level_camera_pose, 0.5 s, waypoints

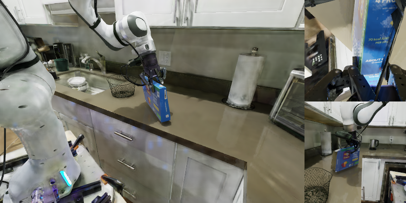R 30 262 664, 30 90 -31, 89 -14 44, 39. Camera 430, 1 44 90, 100 -2 0
R508565416530590469589486544039

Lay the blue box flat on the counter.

R518554420558573464559492580038
